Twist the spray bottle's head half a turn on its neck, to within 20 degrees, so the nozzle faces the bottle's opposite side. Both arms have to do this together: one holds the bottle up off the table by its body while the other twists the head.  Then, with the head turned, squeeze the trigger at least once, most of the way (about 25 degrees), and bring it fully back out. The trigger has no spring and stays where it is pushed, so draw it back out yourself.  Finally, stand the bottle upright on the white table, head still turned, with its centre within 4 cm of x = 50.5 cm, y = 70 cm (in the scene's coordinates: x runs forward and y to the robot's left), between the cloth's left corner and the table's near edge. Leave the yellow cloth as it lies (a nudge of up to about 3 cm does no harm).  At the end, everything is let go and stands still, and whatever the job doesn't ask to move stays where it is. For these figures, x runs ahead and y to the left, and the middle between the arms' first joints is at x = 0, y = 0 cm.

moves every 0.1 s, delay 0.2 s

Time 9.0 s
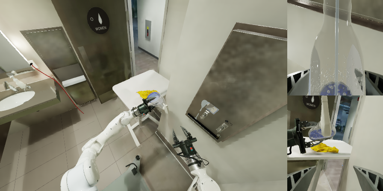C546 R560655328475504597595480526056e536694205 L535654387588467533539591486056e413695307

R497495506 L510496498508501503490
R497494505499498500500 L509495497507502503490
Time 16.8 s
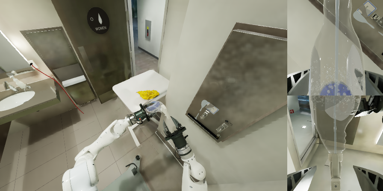C546 R542634332457456579411509456056e551680200 L528650368588478542544570444056e404701293

R498494496503499502484 L497501497496500499490
R497494495504499502491 L496500496496500500490
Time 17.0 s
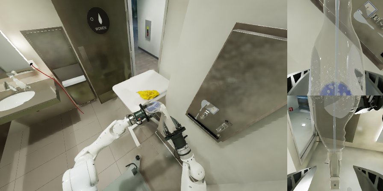C546 R542633332457455578411508455049e550680200 L527650367588478543545569443056e404701292

R498496497 L498501497
R500499498
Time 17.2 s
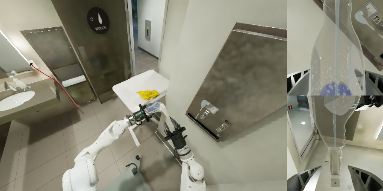C546 R541632331457452576411508455040e550681201 L527650367588479543545567441056e404702291

R501499498 L500502500
L500503501
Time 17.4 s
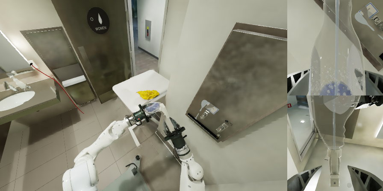C546 R541632331457452576411508455040e550681201 L526649366588479543545567441056e403702291

L500503500
L500502500
hold
